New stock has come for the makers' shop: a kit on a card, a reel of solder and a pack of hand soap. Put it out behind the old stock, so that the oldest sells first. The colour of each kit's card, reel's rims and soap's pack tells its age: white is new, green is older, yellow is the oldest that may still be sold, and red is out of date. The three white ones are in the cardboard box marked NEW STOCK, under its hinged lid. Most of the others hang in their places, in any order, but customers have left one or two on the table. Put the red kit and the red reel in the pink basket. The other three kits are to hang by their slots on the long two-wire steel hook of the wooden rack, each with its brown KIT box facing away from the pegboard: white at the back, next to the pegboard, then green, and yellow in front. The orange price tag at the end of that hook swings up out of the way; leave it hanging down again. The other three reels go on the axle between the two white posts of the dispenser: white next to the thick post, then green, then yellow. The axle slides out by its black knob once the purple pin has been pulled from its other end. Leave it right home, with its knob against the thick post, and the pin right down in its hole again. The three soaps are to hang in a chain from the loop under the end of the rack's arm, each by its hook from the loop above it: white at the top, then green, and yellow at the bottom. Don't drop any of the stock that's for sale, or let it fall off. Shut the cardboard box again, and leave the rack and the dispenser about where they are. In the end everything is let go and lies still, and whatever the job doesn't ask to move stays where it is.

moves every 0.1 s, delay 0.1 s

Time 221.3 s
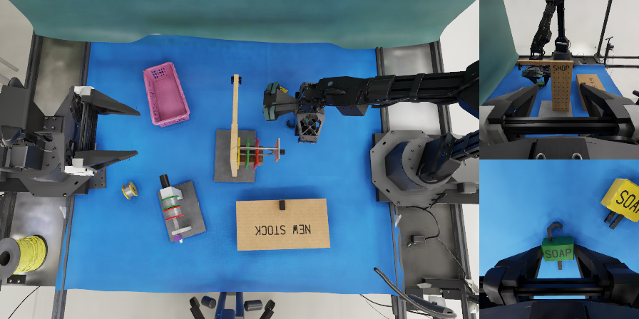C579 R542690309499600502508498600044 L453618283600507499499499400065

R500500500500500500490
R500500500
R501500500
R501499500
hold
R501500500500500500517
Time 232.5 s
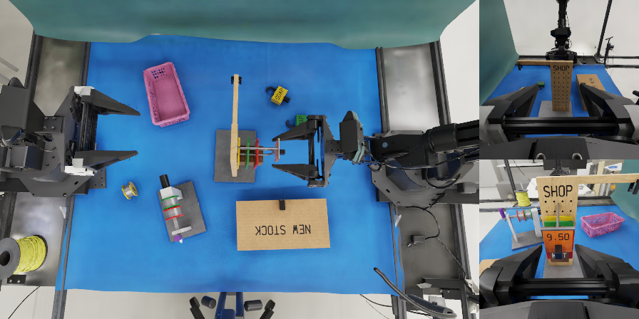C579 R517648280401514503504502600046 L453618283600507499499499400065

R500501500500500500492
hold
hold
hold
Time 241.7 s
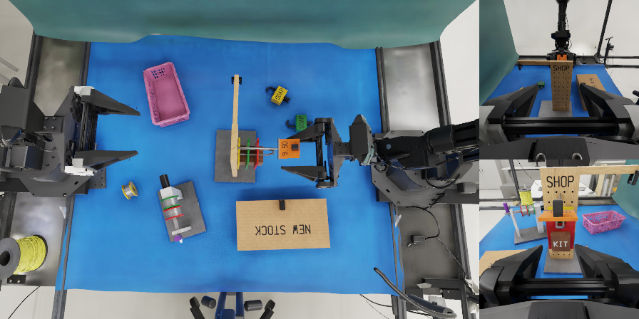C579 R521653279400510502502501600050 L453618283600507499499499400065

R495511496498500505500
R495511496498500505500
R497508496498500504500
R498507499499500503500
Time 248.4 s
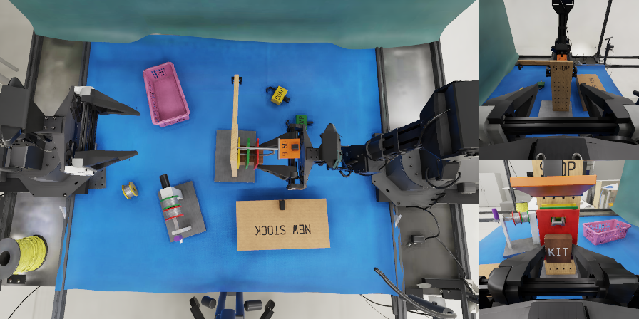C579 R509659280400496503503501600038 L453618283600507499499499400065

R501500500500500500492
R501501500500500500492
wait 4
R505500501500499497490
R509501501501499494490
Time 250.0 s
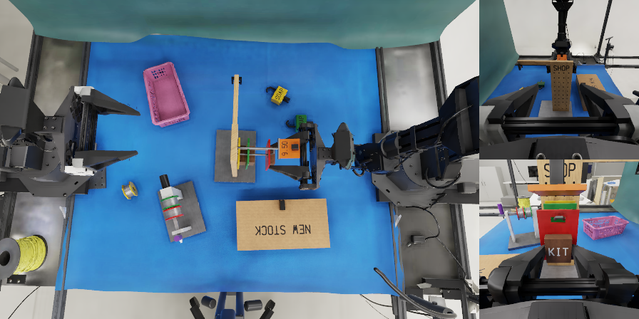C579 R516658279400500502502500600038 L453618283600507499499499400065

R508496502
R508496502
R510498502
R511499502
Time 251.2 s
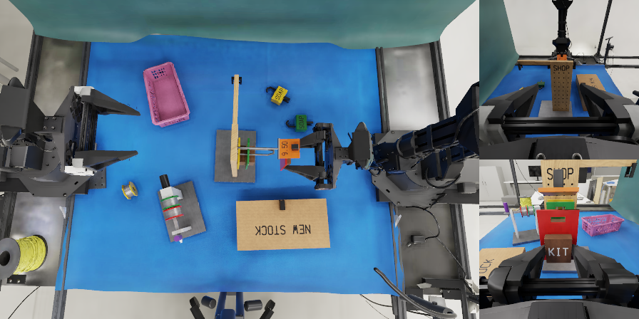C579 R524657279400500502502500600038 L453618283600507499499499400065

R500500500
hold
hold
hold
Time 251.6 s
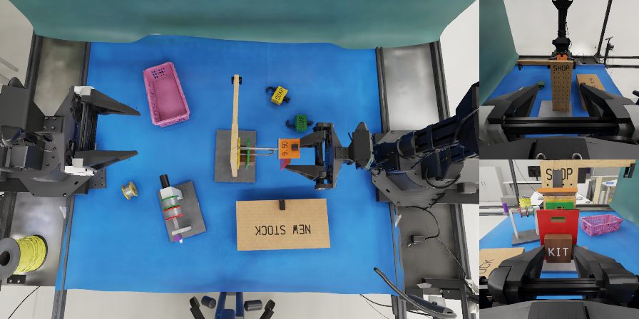C579 R524657279400500503503500600038 L453618283600507499499499400065

hold
R506507511499503494490
R513513522500506488490
R515517531500509484490
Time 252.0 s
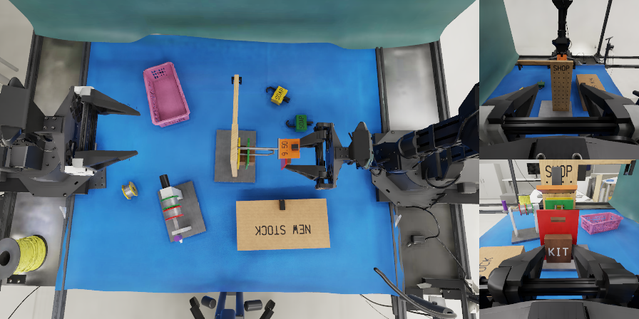C579 R526659282400506505505500600038 L453618283600507499499499400065

R514519533500511483490
R506519532500511482490
R500519531500511482490
R489516534501511483490
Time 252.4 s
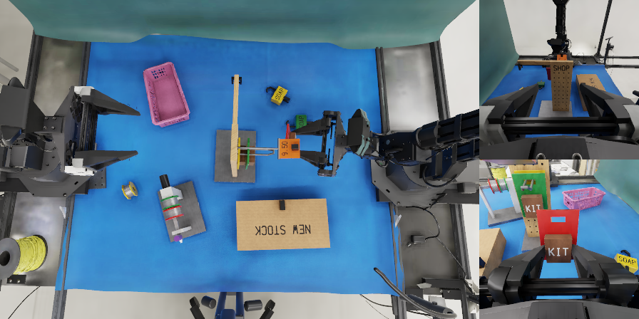C579 R529667292406528517517497599038 L453618283600507499499499400065

R480512537501511484490
R474508538500510485490
R471504537499510486490
R476501528499507490490
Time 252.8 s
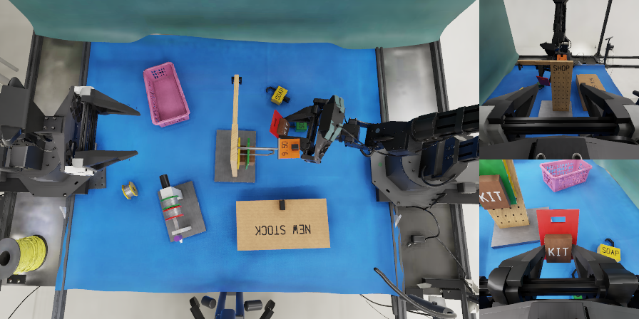C579 R523671304416547528527491596038 L453618283600507499499499400065

R476500528498507490490
R474501532498507488490
R476499529498507490490
R478500532497506489490
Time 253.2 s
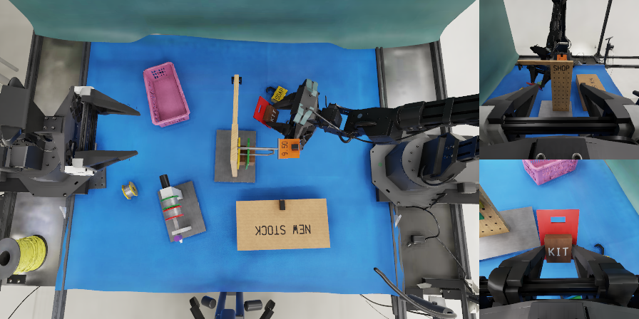C579 R516673312426559532532488594038 L453618283600507499499499400065

R477499536495505487490
R482498531496504490490
R486497535495503489490
R487497539494502488490
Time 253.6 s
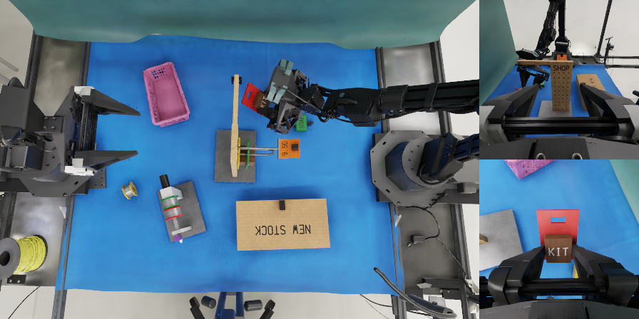C579 R511675321437571531533488594037 L453618283600507499499499400065

R488495538494502489490
R490496538491501489490
R490496538490499486490
R487497533489499484490
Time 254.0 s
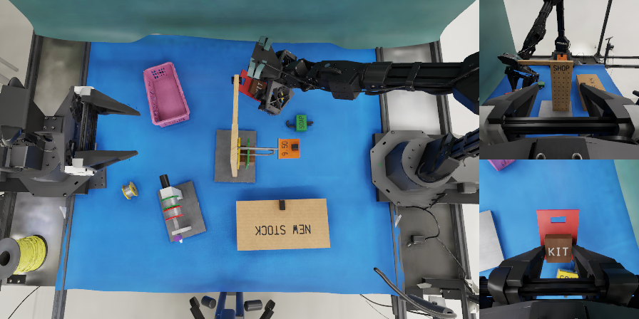C579 R509676333451584523530492595038 L453618283600507499499499400065

R484498527490499482490
R480499517491499482490
R479500510493499482490
R484497506496500488490
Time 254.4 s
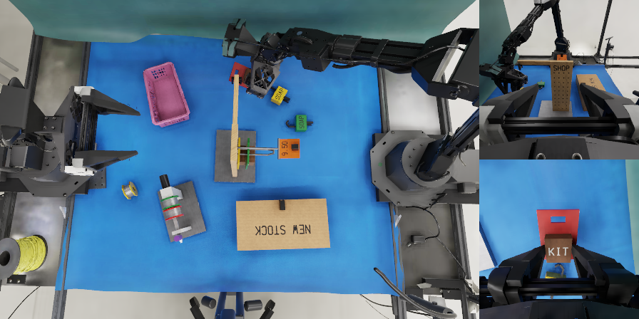C579 R505679339473596511528497596038 L453618283600507499499499400065

R485497503497500490490
R487498504497500490490
R488498504497500490490
R489495503498500493490
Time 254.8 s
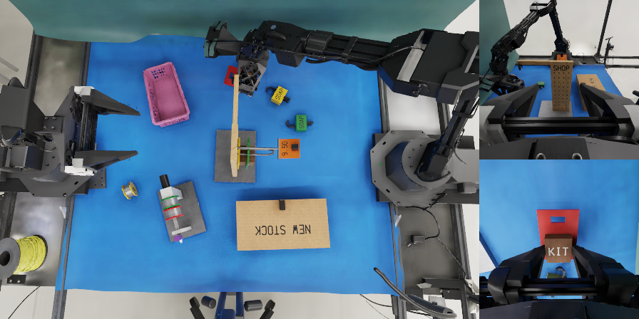C579 R503682339488599505527498596038 L453618283600507499499499400065

R491495503498501494490
R492496503497501493490
R492496503497501491490
R492496503497501492490
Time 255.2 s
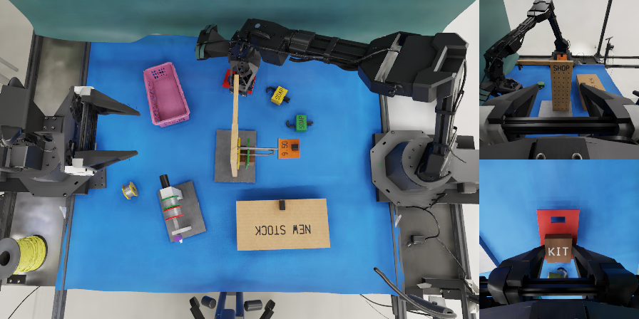C579 R502684338500600500527500596038 L453618283600507499499499400065

R493494502499500496490
R493491503
R494489504
R494488504
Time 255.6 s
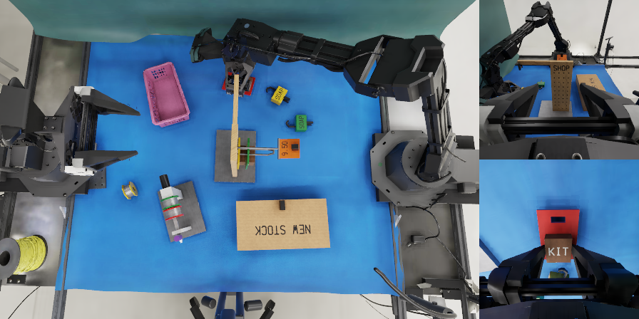C579 R501685338505600498527501596038 L453618283600507499499499400065

R494489504
R495489504
R494489504
R494489504
R494489503
R494489504
R494488504
R494488504502501502490
R495490504
R494489504
R493489504501501503490
R494489504
R495489504
R494489504502501503490
R494489504
R494488504
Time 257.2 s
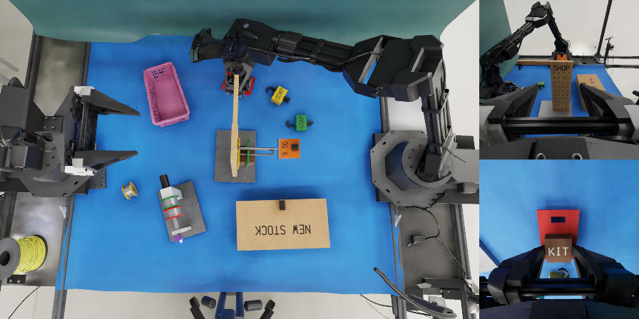C579 R501685338505600498527501596038 L453618283600507499499499400065

R495488503
R495488504
R495488504
R495488503
R495488504
R492481506
R489475508
R490477508
R492483506
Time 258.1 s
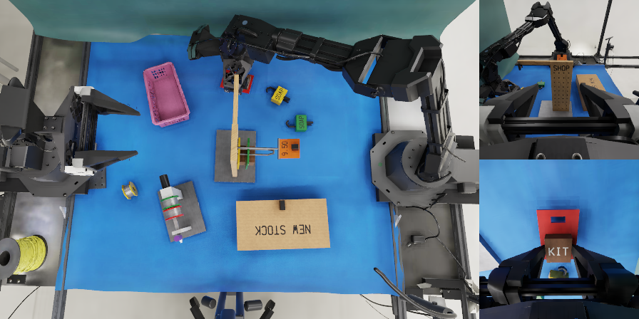C579 R500682339505600498527501596038 L453618283600507499499499400065

R495490504
R498494503
R498496502
R501498501
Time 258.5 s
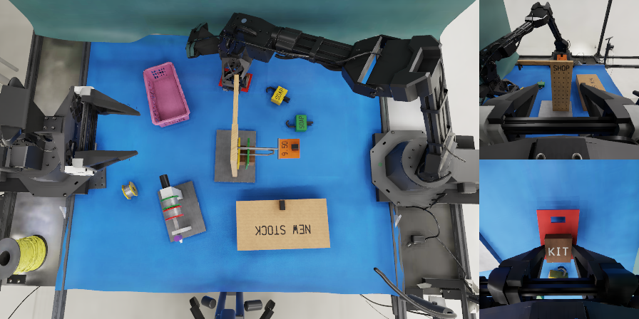C579 R499683339505600498527500596038 L453618283600507499499499400065

R501498500
R500496500
R498491502
R497489503
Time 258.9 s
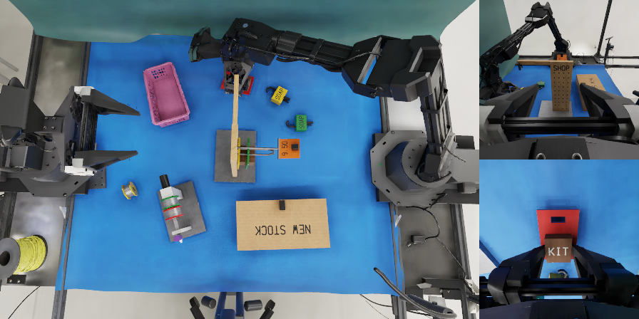C579 R501685338505600498527500596038 L453618283600507499499499400065

R498488502
R497488502
R497488503
R497487503
R497487503
R496487502
R496487502
R496487502
R496487502
R497487503
R496487502
R497489502
R497489503
R497489503
R497489503
R496488503
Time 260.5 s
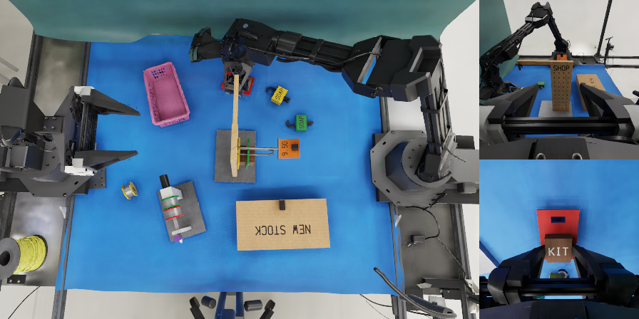C579 R501685338505600498528500596038 L453618283600507499499499400065

R497491502
R497493502
R497493502
R497492502
R497492502
R497493502
R497493502
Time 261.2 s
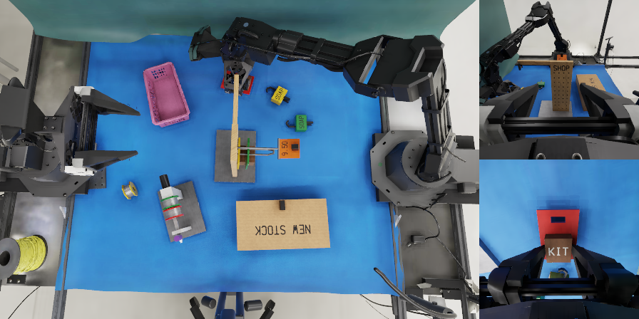C579 R500684339504600499528500596038 L453618283600507499499499400065

R498498501
R499503501
R500505501
R500508500
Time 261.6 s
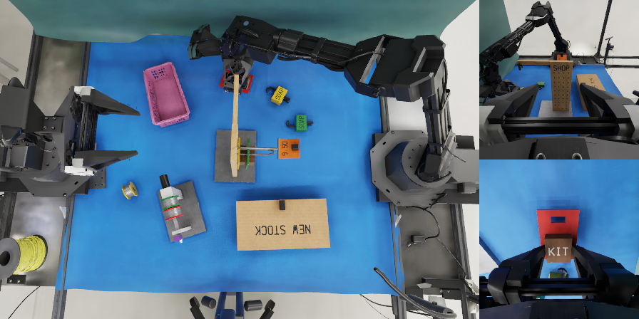C579 R500683339503600499528500596038 L453618283600507499499499400065

R501511500
R502512499
R503515498
R504518498
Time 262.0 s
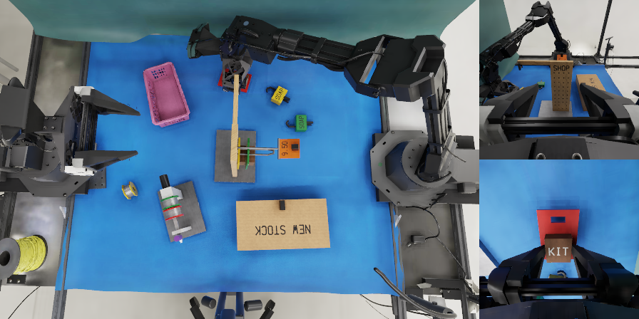C579 R499683340501600501528499596038 L453618283600507499499499400065

R505519497498499497490
R506521497498499496490
R506523497498500496490
R506522498498500497490
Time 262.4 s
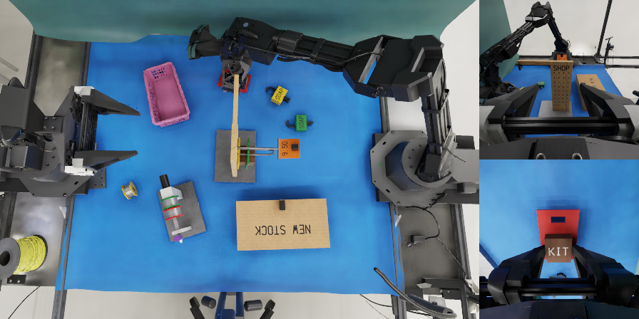C579 R498685340501600501528499596038 L453618283600507499499499400065

R505522497498500497490
R506523497498500497490
R506523496498499497490
R507520496498499497490
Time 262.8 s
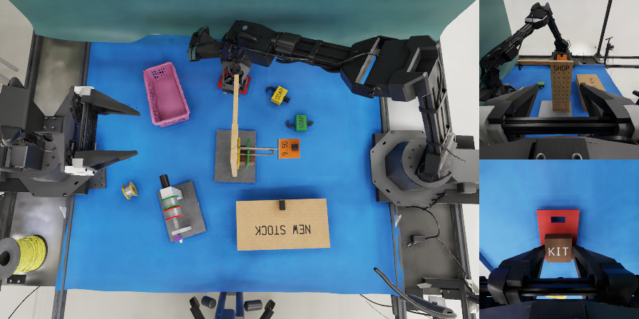C579 R498688340501600501528499596038 L453618283600507499499499400065

R506517496498500497490
R507516496498500497490
R506516496498500497490
R506515496498500497490
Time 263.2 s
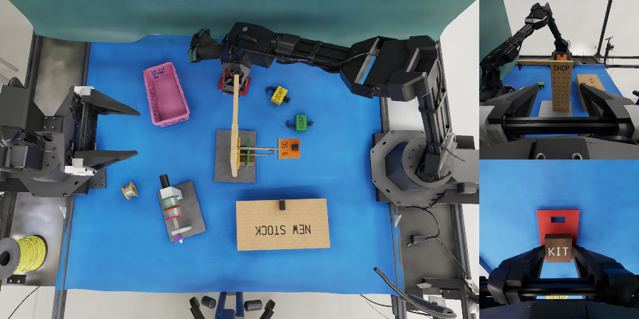C579 R498688340501600501528499596038 L453618283600507499499499400065

R506515497498499497490
R506515496498499497490
R506515496498500497490
R506515496498500497490
R506515496498500496490
R507515497498500496490
R506515497498500497490
R505513497498500497490
R505513497498499497490
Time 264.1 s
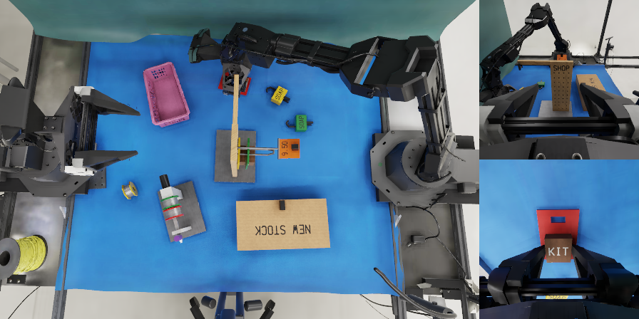C579 R499689340501600501528499596038 L453618283600507499499499400065

R505513497498499497490
R505513498
R504513497
R504513497
R505513498
R504513498
R504513497
R500500500500500500490
R500500500
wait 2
R500502500500500500514
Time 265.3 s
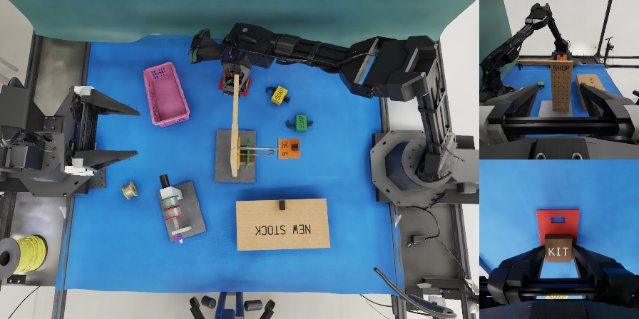C579 R499689340502600500528499596038 L453618283600507499499499400065

R500502499500499500514
R500502500500500500511
hold
hold
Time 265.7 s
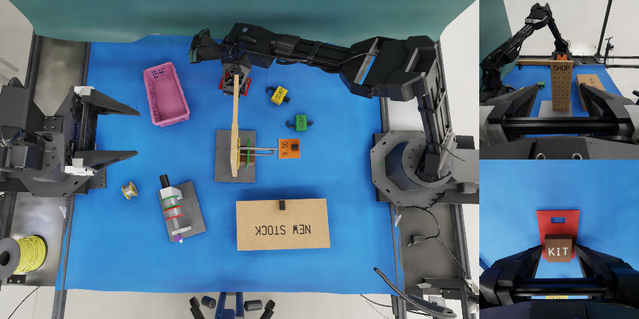C579 R499689340501600501528499596051 L453618283600507499499499400065

hold
hold
hold
R500502498
R501501499
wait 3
R502486499 L500500500500500500482
R503471499 L500500500500500500482
R511462495501498503500 L509503503501499505490
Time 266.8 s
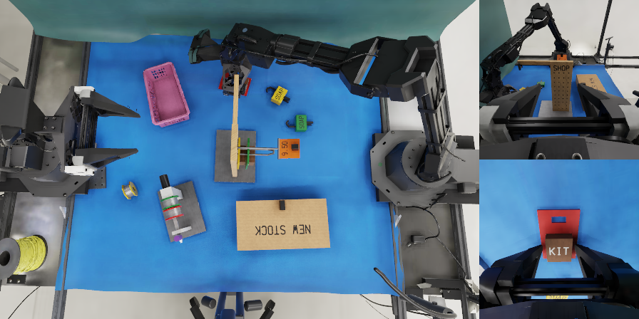C579 R500687339503600499528500596051 L453618283600507499499499400049

R517457493503497507500 L518507506502498511500
R517468493502497507500 L518505506502498510500
R517471488502497508500 L520502510503497509500
R518471484503497509500 L524500513503496509500
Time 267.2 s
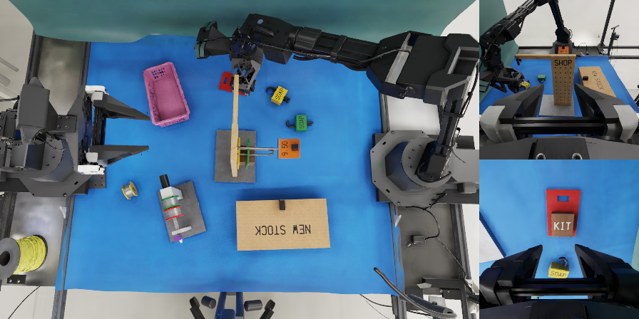C579 R505676336496600502524499597051 L458621284598519500500501400048

R517470483503497510500 L525500514503496508500
R514469480503498510500 L518506511502498510500
R511469475503497510500 L512511508502499512500
R509467473503497511500 L509515506501500514500
